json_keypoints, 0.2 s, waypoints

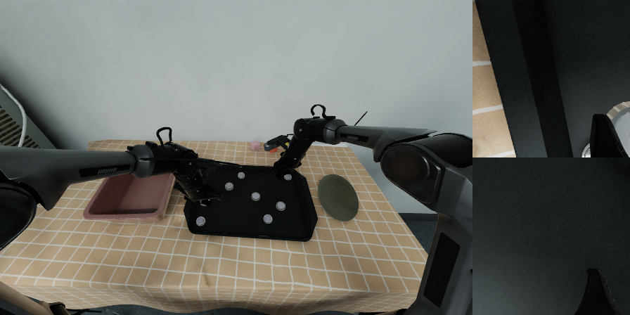R 423 -165 57, 15 10 -98, 56 -83 0, 38. L 304 110 61, 15 -11 -98, -29 -96 6, 29. Camera -2 13 534, 73 -1 -68, -1 -100 0
{"right": {"points": [405.6, -176.8, 174.7, 407.2, -141.5, 56.4, 439.1, -189.3, 56.6]}, "left": {"points": [285.8, 122.6, 178.5, 297.3, 86.3, 62.1, 311.4, 133.6, 59.2]}}

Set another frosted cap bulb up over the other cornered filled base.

{"right": {"points": [380.5, -149.1, 180.2, 379.9, -112.6, 61.7, 414.5, -165.3, 62.0]}, "left": {"points": [276.8, 122.0, 188.9, 283.1, 90.5, 71.2, 291.1, 133.6, 68.3]}}
